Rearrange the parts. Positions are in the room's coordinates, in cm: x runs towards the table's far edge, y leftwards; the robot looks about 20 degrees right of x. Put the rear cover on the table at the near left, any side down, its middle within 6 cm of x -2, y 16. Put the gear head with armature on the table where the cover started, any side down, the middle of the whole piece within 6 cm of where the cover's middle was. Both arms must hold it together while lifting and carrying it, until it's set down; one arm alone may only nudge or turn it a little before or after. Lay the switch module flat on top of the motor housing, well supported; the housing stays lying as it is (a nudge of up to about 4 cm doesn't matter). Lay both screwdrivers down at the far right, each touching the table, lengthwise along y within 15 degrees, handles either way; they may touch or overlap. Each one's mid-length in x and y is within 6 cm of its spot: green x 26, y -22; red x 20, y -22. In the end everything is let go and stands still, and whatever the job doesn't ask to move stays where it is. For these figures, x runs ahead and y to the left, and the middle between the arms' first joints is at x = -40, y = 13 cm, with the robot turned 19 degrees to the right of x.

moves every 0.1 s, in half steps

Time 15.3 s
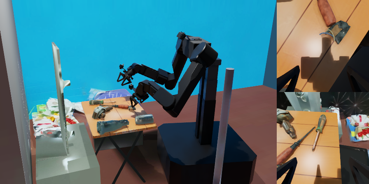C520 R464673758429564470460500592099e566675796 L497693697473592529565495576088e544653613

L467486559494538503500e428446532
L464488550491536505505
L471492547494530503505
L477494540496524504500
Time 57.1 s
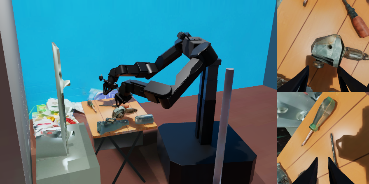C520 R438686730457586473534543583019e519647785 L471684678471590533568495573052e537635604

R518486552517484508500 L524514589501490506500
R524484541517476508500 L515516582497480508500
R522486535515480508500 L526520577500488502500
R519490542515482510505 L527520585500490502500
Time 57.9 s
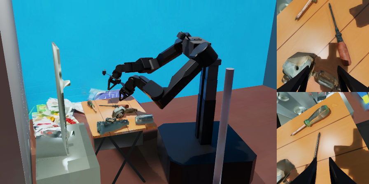C520 R445680741453585476502528596023e523640802 L471685703452586516543507590052e529646629

R528496537513482508500 L513534562494482499500
R526496541511482509500 L520536575494484499500
R530496536511476511500 L511538568492478503500
R530498542513482509500 L515542566492482499500
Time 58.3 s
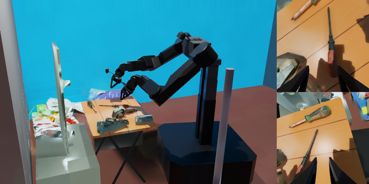C520 R449678747450583475485520597023e528637811 L471689716447585506528511595052e527649644

R529496545513480509500 L518532540494494495500
R534492540513472513500 L509522509
R526498539509486509500 L503520490
R526502539509488507500 L503518492
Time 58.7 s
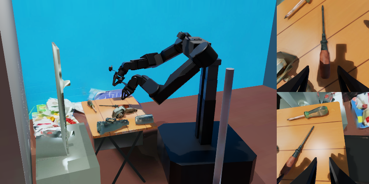C520 R453676752446580473470512595023e534633819 L472690720448585504527512595052e526649650

R525496525507480511500 L504514496e494492499
R528496535509482509500 L506514497e492490499
R518502536508492503500 L501506494
R515502524506492505500 L492494497
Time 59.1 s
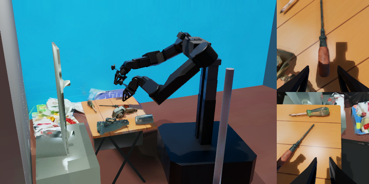C520 R455674756444577469459506591023e538630824 L474693719450587503528512595052e526649650

R518502516503490506500 L494494497
R521504527506492503500 L496498500
R519504528506492503500
R515498524504490504500
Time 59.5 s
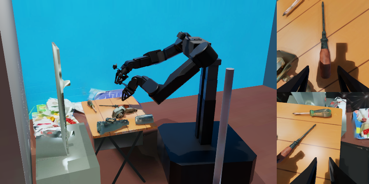C520 R457673757443574466451503587023e540628827 L473692719449586503527513595052e525648650

R517502524506490505500 Le492488499
R513504524 Le490486499
R512506515
R511506507
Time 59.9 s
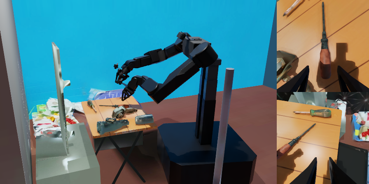C520 R458673759442573465449500586023e542626829 L473692719449586503527513595052e524647650

R511506509 L504502500
R511506509 L504502500
R511506509 L504502500
R507506507 L504500502
R504502504 L502498502
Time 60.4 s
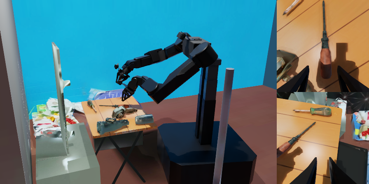C520 R459673760442574466449500586023e542626829 L473693719449586503527513595052e524647650

L502498504
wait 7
L496522504500498500500
L491540505500496500500
L494550499498492498500
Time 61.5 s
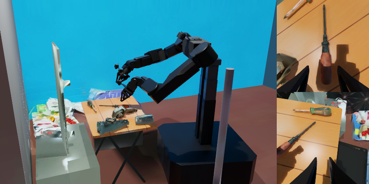C520 R459673760442574466449500586023e543626829 L471694719446584502526514596052e525647651

L504554500499494494500
L504548500501498494500
L500540498
L502536496501496494500
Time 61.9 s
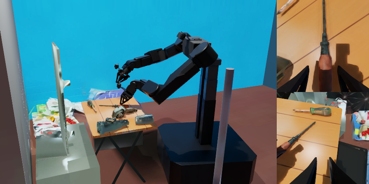C520 R459673760442574466449500586023e543626829 L469700719447585502525514596052e526650653

L506534501501496494500
L506532501
L508532501
L506532499
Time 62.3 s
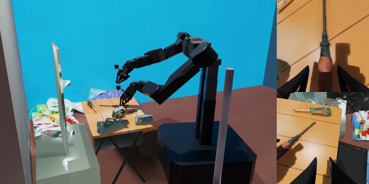C520 R459673760442574466449500586023e543626829 L469703719447585502525513596052e527651654

L508528501
L510522501
L510518501
L510518501
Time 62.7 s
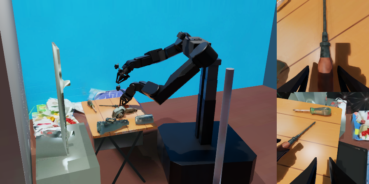C520 R459673760442574466449500586023e543626829 L469704719447585502524513596052e527651654

L510518501
L508514501
L504506500
hold
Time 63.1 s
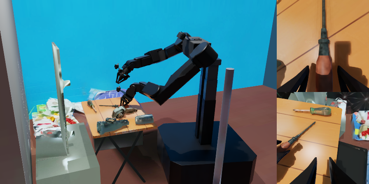C520 R459673760442574466449500586023e543626829 L470706719449586502524513596052e528652655

hold
hold
L502502502500500500460
L500500500500500500460
L500500500500500500462
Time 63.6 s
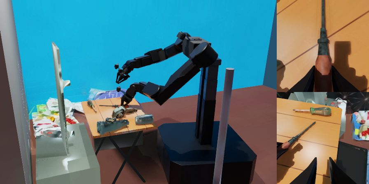C520 R459673760442574466449500586023e543626829 L470706719449586502524513596030e528652655

L498500500500500500471
L498500498498500500472
L500500498498500500472
L498480500
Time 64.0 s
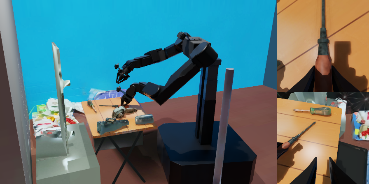C520 R459673760442574466449500586023e543626829 L470706719450586501524512596029e528652655

L498460500
L496440502
L487422505501504508490
L482440500501504510490
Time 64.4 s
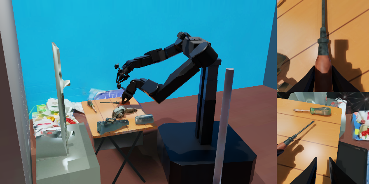C520 R459673760442574466449500586023e543626829 L471699721452588502524511596029e526649654

L484466496499504510490
L493486493499502506490
L493488493
L492488495
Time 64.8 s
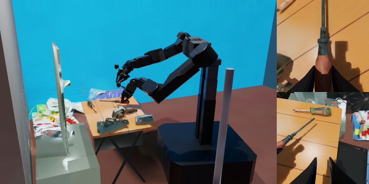C520 R459673760442574466449500586023e543626829 L471697720451587502524512596029e525648653

L494488497
L494488497
L494490497
L494492497
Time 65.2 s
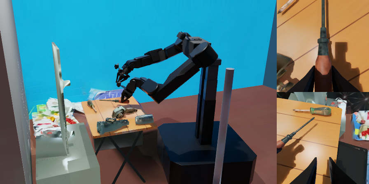C520 R459673760442574466449500586023e543626829 L470696720450586502525512596029e525648653

L494494499
hold
hold
hold
L483500494496512500490
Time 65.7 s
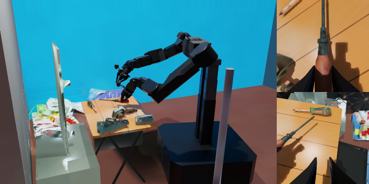C520 R459673760442574466449500586023e543626829 L470696720449586503527512595029e525647652

L465502486494524501490
L447506466494526501490
L441514453492526499490
L441514453492524501490
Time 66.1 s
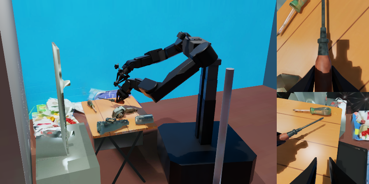C520 R459673760442574466449500586023e543626829 L461696718448585513550518585029e522642646

L438508459492524501490
L442508463492528501490
L438510459494526503490
L441514453492524501490
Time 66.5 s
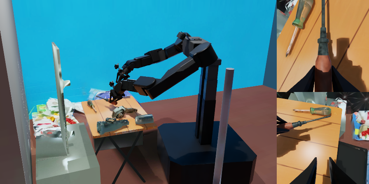C520 R459673760442574466449500586023e543626829 L450696715450583523569523569029e518635643

L441516451492524501490
L441514455494524501490
L444514458494518501490
L457514467494510501490
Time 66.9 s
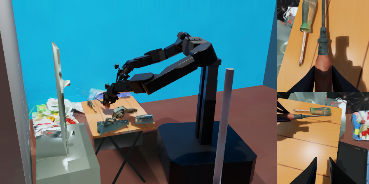C520 R459673760442574466449500586023e543626829 L440698707453583529580527554029e515627644

L477522487496506500490
L490526499
L492528497498502500490
L495526493
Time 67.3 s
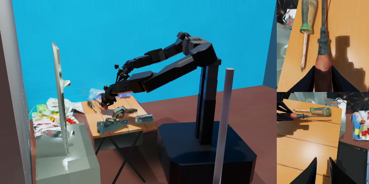C520 R459673760442574466449500586023e543626829 L437701707453583531582528550029e514626649

L497526492
L498524496498500498490
L502526500
L502526500500502498490
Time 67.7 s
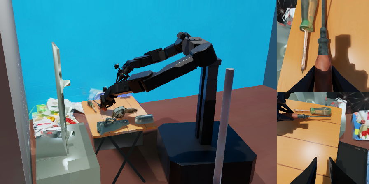C520 R459673760442574466449500586023e543626829 L436703706453583531583529549029e514626651

L504522500
L504520496
L506516501
L508514503
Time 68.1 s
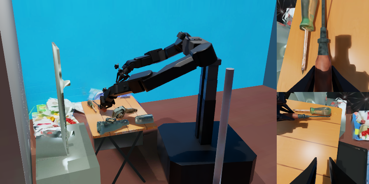C520 R459673760442574466449500586023e543626829 L435704705453583531583529549029e514626652

L509514505
L509514505
L506510505
L506510501
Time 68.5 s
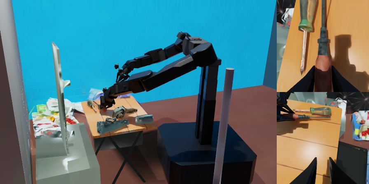C520 R459673760442574466449500586023e543626829 L436704706453583531583528548029e514626653

L504508498
L502506498
hold
hold
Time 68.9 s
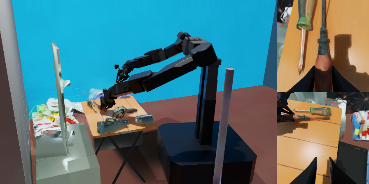C520 R459673760442574466449500586023e543626829 L436705705454583531583528549029e514627653

hold
hold
L502500502500500500514
L502500500500500500514
L502500502500500500513
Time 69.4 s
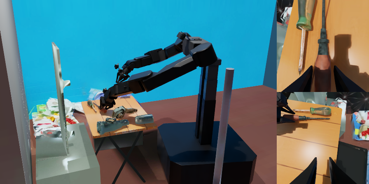C520 R459673760442574466449500586023e543626829 L436705705454583531583528549040e514627653

hold
hold
hold
hold
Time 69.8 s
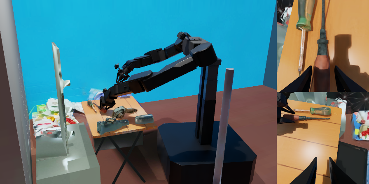C520 R459673760442574466449500586023e543626829 L436705706454583531583528549042e514627652

L506480497
L511458491
L515430488
L512412483
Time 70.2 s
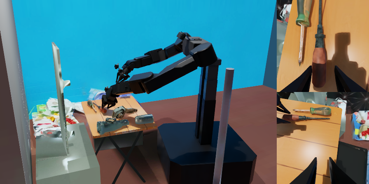C520 R459673760442574466449500586023e543626829 L441700703456585528583527548042e515626644

L509394495506504505500
L506388501506504505500
L504424504504504504500
L496460504
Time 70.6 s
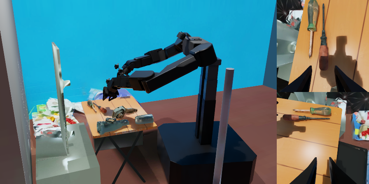C520 R459673760442574466449500586023e543626829 L443686703455584530584528547042e515622634

L494486499
L492488495
L492488495
L492488495
L492488495
L492490495
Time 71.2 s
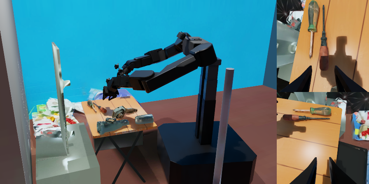C520 R459673760442574466449500586023e543626829 L443685703455584531584528547042e515621634

L494492495
L496498498
hold
hold
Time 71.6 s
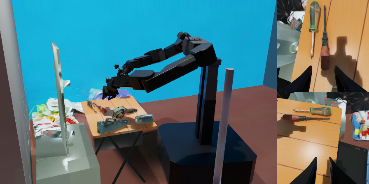C520 R459673760442574466449500586023e543626829 L442685703454584531583528547042e515621634

hold
hold
hold
hold
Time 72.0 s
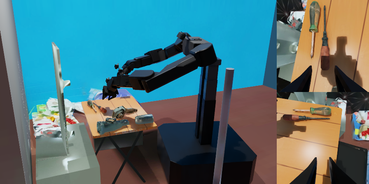C520 R459673760442574466449500586023e543626829 L442685703454584531583528547042e515621634

hold
hold
hold
hold
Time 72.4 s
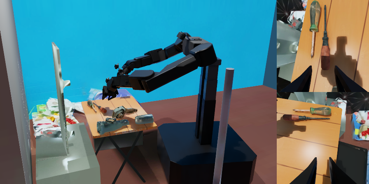C520 R459673760442574466449500586023e543626829 L442685702454584530583528547042e515621634

hold
hold
hold
hold
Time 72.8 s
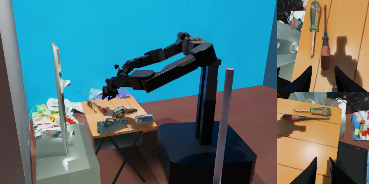C520 R459673760442574466449500586023e543626829 L442685702454584530583528548042e515621634

done
